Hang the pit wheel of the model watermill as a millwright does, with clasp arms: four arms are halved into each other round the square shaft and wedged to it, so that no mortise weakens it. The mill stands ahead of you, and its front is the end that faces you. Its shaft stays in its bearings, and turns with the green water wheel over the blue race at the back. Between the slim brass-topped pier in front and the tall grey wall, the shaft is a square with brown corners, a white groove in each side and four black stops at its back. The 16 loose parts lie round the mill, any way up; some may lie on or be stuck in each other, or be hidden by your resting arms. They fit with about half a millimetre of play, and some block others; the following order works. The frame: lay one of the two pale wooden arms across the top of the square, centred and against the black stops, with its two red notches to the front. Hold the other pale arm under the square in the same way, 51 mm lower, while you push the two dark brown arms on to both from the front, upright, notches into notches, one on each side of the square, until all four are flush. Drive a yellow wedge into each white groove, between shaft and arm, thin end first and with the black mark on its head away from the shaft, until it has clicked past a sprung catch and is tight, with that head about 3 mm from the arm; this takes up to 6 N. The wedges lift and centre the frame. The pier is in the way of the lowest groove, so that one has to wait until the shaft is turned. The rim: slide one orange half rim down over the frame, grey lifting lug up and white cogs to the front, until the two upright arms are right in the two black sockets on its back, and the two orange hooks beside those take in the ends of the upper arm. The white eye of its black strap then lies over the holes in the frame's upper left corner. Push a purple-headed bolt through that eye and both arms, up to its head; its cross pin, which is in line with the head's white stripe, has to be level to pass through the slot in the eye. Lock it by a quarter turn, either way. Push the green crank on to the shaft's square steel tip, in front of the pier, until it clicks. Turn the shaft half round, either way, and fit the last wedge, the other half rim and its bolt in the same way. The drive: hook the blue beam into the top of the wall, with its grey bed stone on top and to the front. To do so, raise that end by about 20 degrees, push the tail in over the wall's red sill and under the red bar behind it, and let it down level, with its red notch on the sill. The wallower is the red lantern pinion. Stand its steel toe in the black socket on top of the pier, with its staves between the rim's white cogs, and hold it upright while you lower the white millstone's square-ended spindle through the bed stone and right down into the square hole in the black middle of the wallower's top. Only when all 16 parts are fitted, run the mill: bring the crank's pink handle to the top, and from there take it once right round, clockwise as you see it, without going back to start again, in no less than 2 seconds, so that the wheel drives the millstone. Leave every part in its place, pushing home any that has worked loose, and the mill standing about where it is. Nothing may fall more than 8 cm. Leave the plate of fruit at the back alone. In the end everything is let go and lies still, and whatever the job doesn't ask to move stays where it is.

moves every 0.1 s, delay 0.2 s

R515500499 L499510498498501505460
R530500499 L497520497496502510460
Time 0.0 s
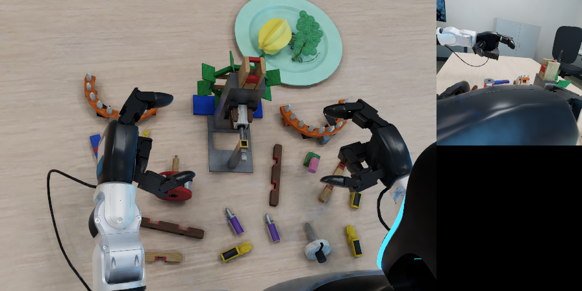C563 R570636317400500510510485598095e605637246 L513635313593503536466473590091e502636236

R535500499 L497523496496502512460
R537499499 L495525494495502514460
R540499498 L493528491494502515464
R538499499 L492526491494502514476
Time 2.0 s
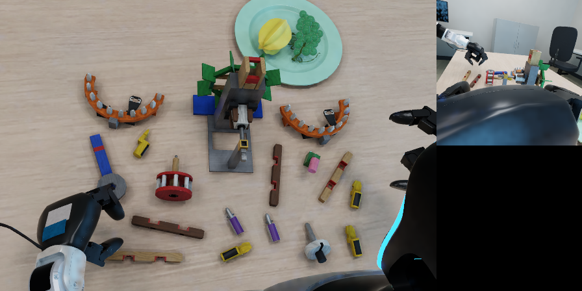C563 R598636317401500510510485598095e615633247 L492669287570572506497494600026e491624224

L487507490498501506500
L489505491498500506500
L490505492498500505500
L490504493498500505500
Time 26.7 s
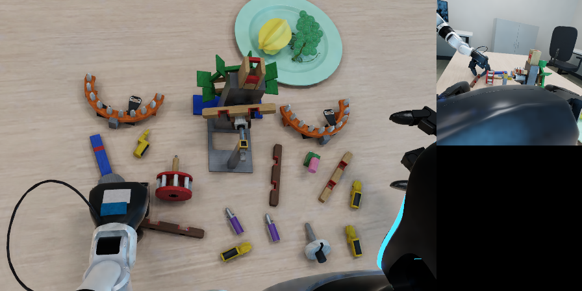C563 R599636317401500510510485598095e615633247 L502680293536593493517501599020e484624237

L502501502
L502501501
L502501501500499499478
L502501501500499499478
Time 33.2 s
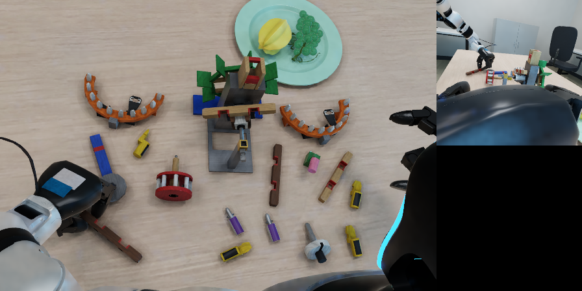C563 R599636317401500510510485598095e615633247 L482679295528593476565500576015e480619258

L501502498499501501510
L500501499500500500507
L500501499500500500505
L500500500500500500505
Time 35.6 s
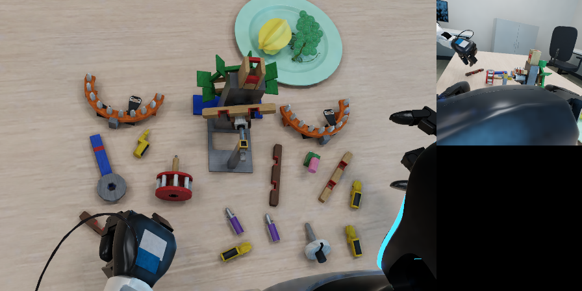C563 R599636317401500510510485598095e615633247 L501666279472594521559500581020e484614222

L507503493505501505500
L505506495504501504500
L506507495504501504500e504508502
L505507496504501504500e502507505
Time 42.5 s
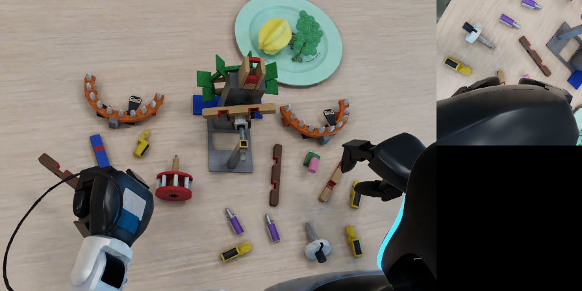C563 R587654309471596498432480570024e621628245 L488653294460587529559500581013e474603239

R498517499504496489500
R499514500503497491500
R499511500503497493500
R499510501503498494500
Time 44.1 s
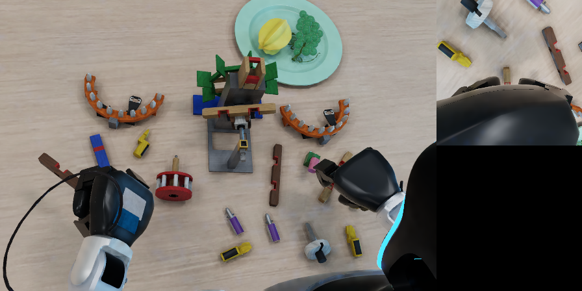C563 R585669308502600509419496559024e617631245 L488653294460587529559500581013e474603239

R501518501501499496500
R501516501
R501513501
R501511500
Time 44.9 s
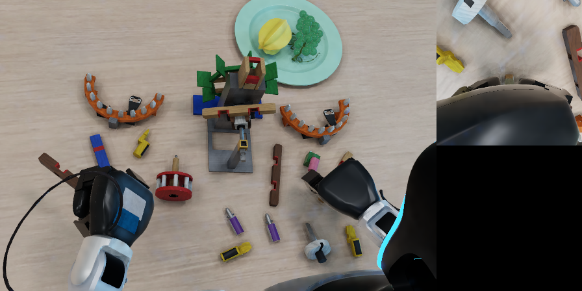C563 R586678309507599511418499557024e615632247 L488653294460587529559500581013e473603239

R500506500
R499504500
hold
hold
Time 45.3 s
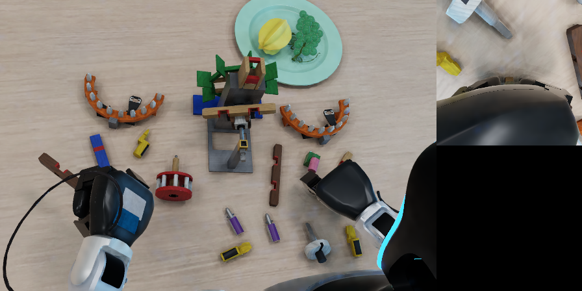C563 R586680309507599511418499557024e615633247 L488653294460587529559500581013e473603239

R499500500500500500477
R499500500500500500477
R499500500500500500486
R500500500500500500492
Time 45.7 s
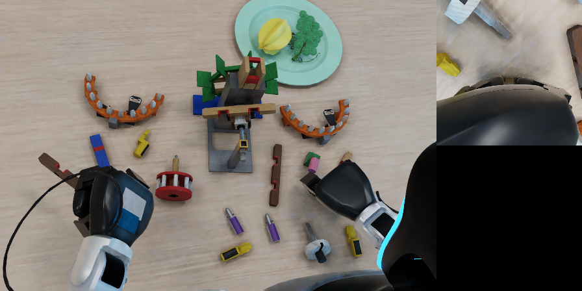C563 R586680309507599511418499557012e614633247 L488653294460587530559500581013e473603239

R500500500500500500492
R500500500500500500492
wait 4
R500487500
R500475500
R501470500500500507492
R502474500500500515492
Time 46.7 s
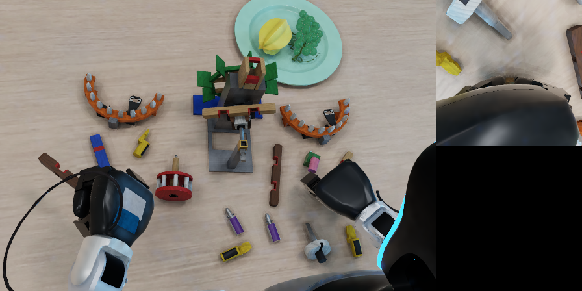C563 R586677309508599511418501557012e616632247 L488653294460587530559500581013e473603239

R504479499500501520492
R504480499501502523492
R505481500502503525492
R507482501501503525492
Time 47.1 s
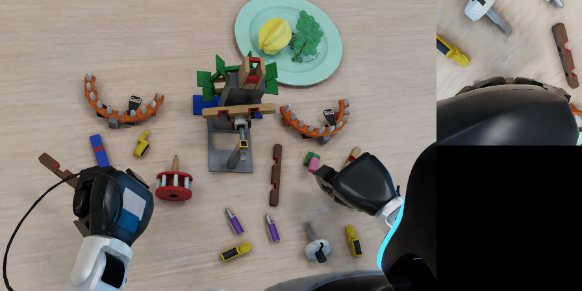C563 R587669309489599510420485558012e620629246 L488653294460587530559500581013e473603239

R509483501501503524492
R510483500501503524492
R510484500501504524492
R511484501501505525492
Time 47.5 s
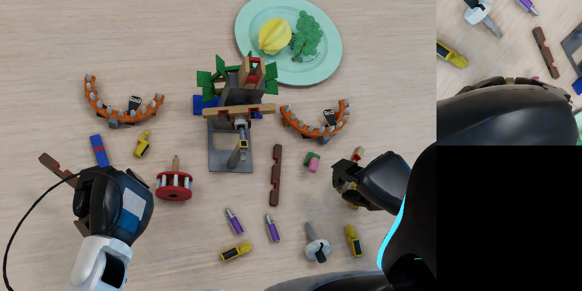C563 R589664309462592511429463560012e622626244 L488653294460587530559500581013e473603239

R511484502501505525492
R512484502501506524492
R512484503501506524492
R513484504501507524492
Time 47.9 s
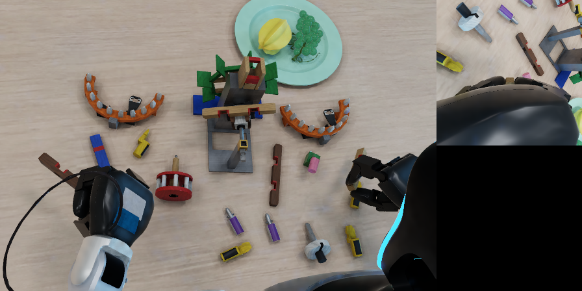C563 R592660309439578513445446563012e624625245 L488653294460587530559500581013e473603239

R513485504501507524492
R513486504501508523492
R512487504501508523492
R512488503500508524492
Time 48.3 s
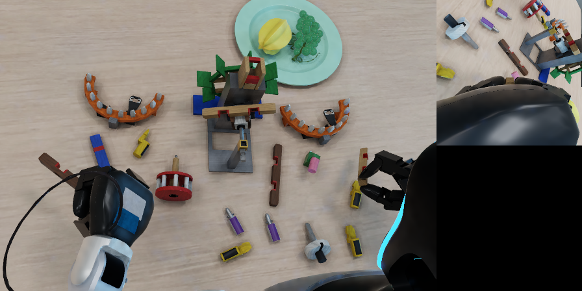C563 R596655310419556519469433567012e623626247 L488653294459587530559500581013e473603239

R512488504500508524492
R512489504500509524492
R511490504499509523492
R511491504499509523492
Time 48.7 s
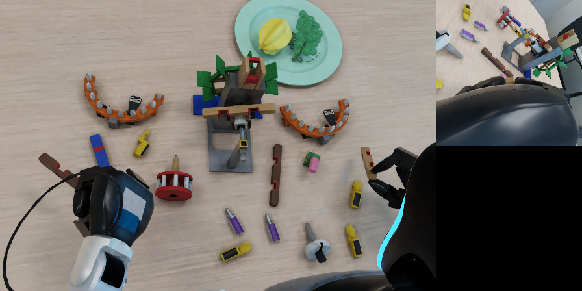C563 R598652312410535524491429570012e622627249 L488653294459587530559500581013e473603239

R511491505499509522492
R511492505498510522492
R510493505497510522492
R509493506497510522492
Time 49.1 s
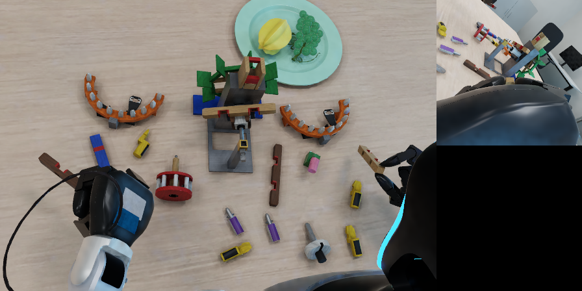C563 R600650313406512532516433572012e619630250 L488653294459587530559500581013e473603239

R509494506496510522492
R508494506496510522492
R507497504497507514492
R505498502499504507492
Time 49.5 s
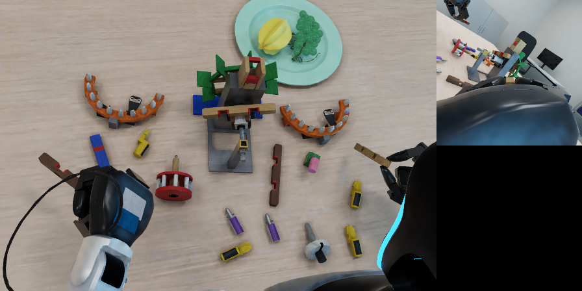C563 R602648316411488543542445572012e617631250 L488653294459587530559500581013e473603239

R504500500
R503499499
R503500499
R503499499
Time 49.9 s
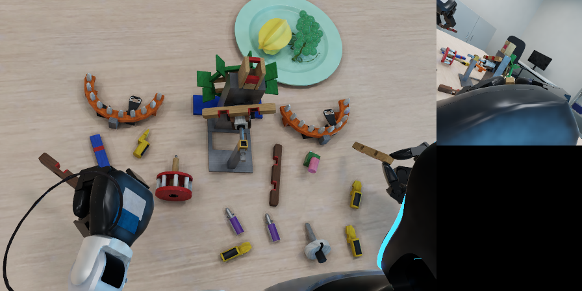C563 R602648316412485545545448572012e616632249 L488653294459587530559500581013e473603239

R503499499
R502500500
hold
hold
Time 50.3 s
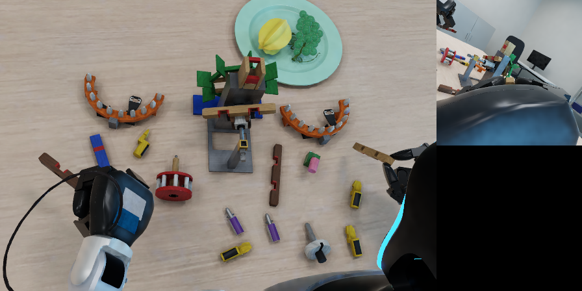C563 R602648316412485545546448572011e616632249 L488653294459587530559500581013e473603239

hold
hold
R501498503498503507492
R502497505496506514492
R500497506494508520492
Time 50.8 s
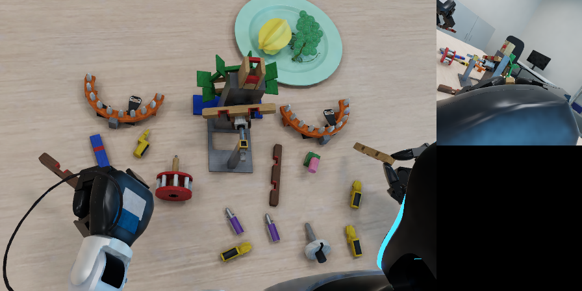C563 R603647316413484546548449571011e616632248 L488653294459587530559500581013e473603239

R498500507493508521492
R498500507493507521492
R497500507492507521492
R496501507491507521492
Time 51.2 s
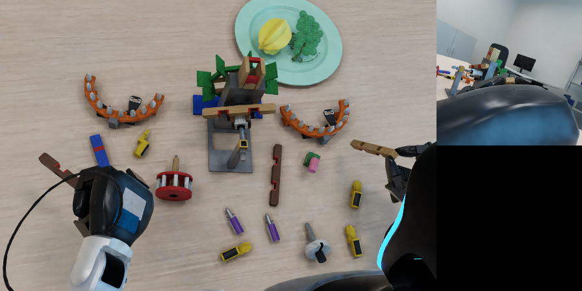C563 R604646319426467558567470568011e615633246 L488653294459587530559500581013e473603239

R494501508491507521492
R493501508490507521492
R493502507490507521492
R491502507489506520492
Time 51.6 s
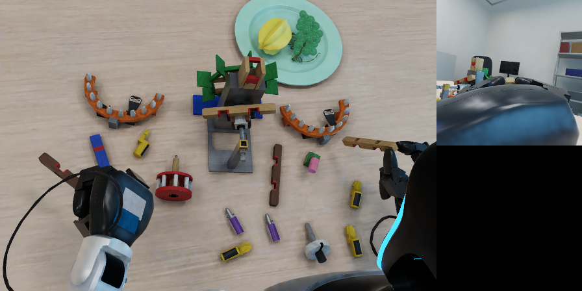C563 R603646322442458569578495562011e614633245 L488653294459587530559500581013e473603239

R490503507489505520492
R489503507488505520492
R488504507488505520492
R486503508488504520492
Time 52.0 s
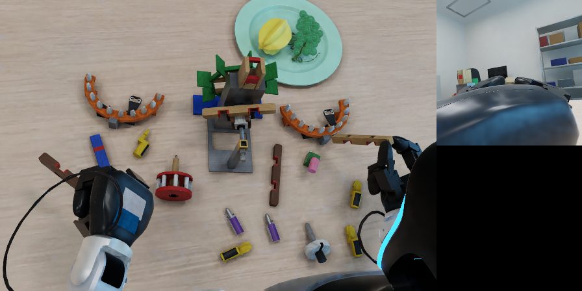C563 R602647324457456579581519555011e612634244 L488653294459587530559500581013e473603239

R485502508488503520492
R484503508487502519492
R484503508486502519492
R484503507486502519492
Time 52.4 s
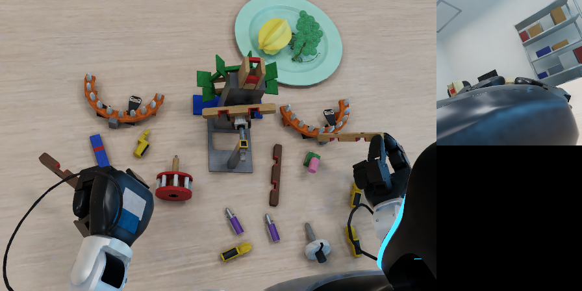C563 R598648327473463589576549544011e610635246 L488653294459587530559500581013e473603239

R483504507486502519492
R481505506486501519492
R480505506486500518492
R479505505485499518492
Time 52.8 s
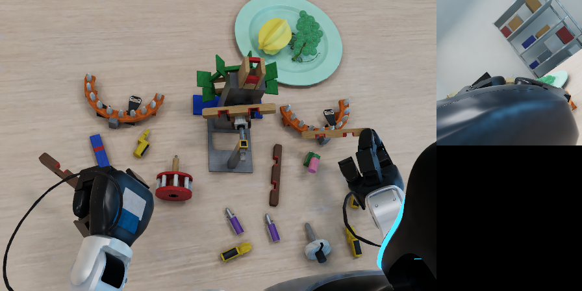C563 R594650330482473595566568532011e609636250 L488653294459587530559500581013e473603239

R478506505485499518492
R479506504486498517492
R481505503488498514492
R484505502490497512492
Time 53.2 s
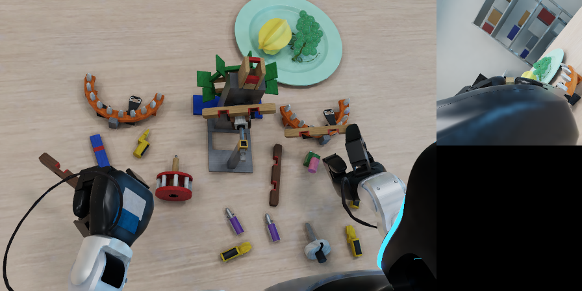C563 R587652332487490599549586515011e606637254 L488653294459587530559500581013e473603239

R488503501494498508492
R489502501495498506492
R488501501495497506492
R487501502494497507492
